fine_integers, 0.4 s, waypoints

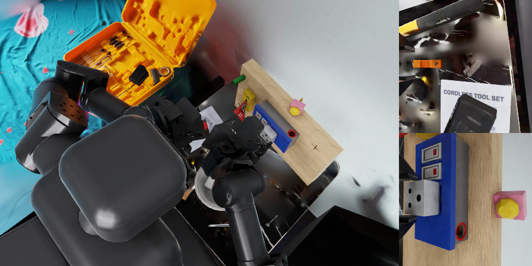R 472 3 160, 86 -8 -51, -9 -100 0, 43. L 275 159 78, -2 -17 -99, 99 -12 0, 28. Camera 33 -205 1086, 30 34 -89, 75 -66 0
47238,316,15978,26833,-1245,15330,4300,27482,15942,7850,22618,20010,-1923,2841

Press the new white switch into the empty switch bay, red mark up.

48777,269,16088,26834,-1226,15371,0,27469,15945,7844,22632,20013,-1933,2788
